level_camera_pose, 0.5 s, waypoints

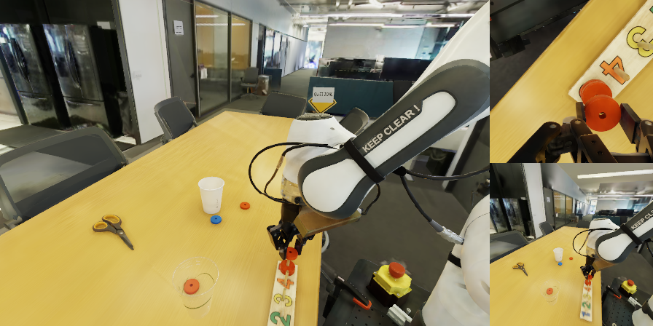R 133 457 442, -1 100 -1, -92 -1 -39, 37. Camera 532, 2 44 90, 100 -4 0
R533614361499600499408499461037

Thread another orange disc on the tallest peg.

R533615360500600499408499461000
